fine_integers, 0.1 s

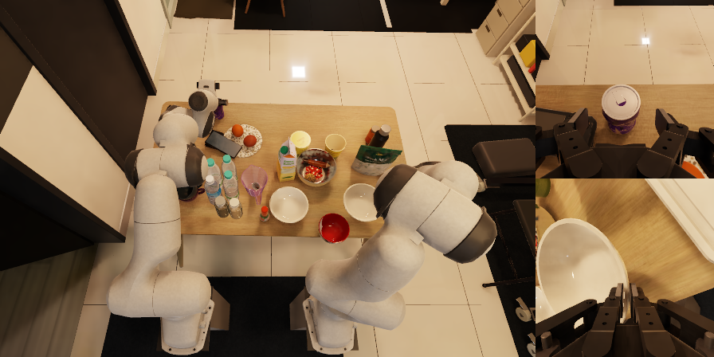R 330 -483 130, 29 38 -88, -51 -72 -48, 7. L 860 212 149, 65 -2 -76, -4 -100 0, 72. Camera -97 -11 1257, 45 -2 -89, 0 -100 2
32957,-48337,13010,-25324,8100,-2247,718,86046,21171,14893,29357,-560,10834,7191

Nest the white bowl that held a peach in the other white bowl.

33452,-45693,14685,-25674,6558,-1679,21,86072,21174,14891,29354,-561,10857,7153
